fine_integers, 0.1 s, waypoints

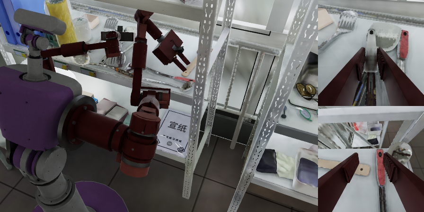R 660 -311 71, 1 -74 -67, -100 -2 0, 44. L 805 102 37, 79 30 -54, 35 -94 0, 19. Base. Head 0 46. Camera -344 -620 867, 64 28 -71, 40 -92 0
66016,-31094,7127,17436,-17169,7748,4355,80526,10206,3654,-25729,-4681,-14078,1881,0,0,0,1,7974

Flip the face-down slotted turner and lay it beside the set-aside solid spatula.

65929,-31147,7175,17422,-17194,7776,4436,80481,10096,6467,-25676,-4646,-14128,0,-17,-4,0,1,7964
